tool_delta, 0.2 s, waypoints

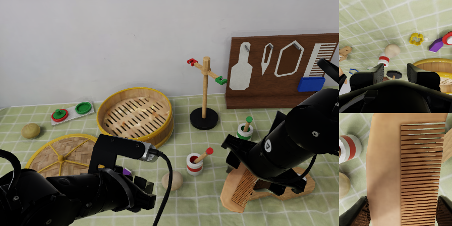R 119 423 250, -22 95 24, 82 31 -49, 54. L -88 415 233, 37 77 52, -90 16 41, 41. Camera 539, -5 70 71, 100 7 0

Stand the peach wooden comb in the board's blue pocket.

R551503459518519500489 L500500500500500500499
